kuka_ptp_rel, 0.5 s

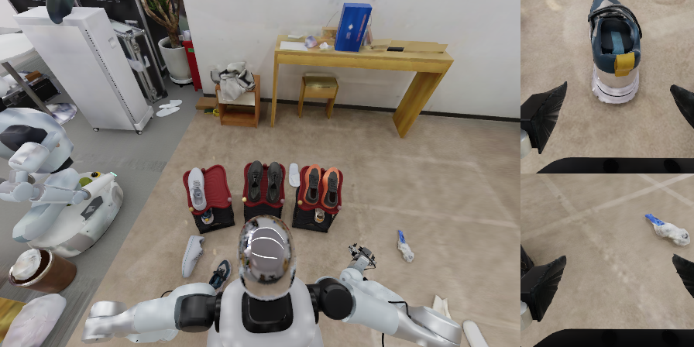R joints -119 23 37 114 77 29 53, 295 -596 329, 62 -63 -47, -71 -70 0, 93. L joints 65 -16 51 -91 -46 -34 -15, 177 329 127, 60 -38 -71, -53 -85 0, 93. Camera -128 24 1557, 64 -4 -77, -7 -100 0

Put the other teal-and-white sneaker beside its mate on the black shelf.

R: GRIP(93.6)
L: PTP_REL {A1 -1.79, A2 -6.37, A3 -0.85, A4 4.10, A5 -0.19, A6 3.13, A7 -0.99}
L: GRIP(93.6)
